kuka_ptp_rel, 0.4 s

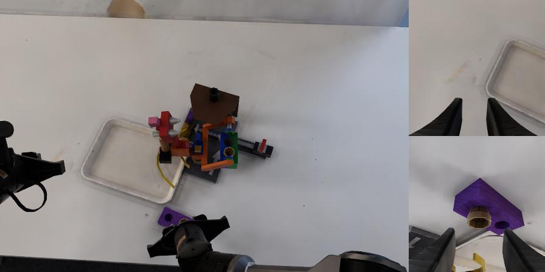R joints 74 104 -56 -45 35 -91, 161 52 66, 46 20 -86, -41 91 -1, 41. L joints 8 49 -46 -2 54 1, 227 331 247, 58 12 -80, 17 -99 -3, 22. Camera -1 -14 873, 43 4 -90, 6 -100 -2

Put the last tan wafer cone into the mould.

R: PTP_REL {A1 -1.32, A2 3.00, A3 -0.26, A4 -3.17, A5 -2.50, A6 2.65}
R: GRIP(41.4)
L: GRIP(22.9)
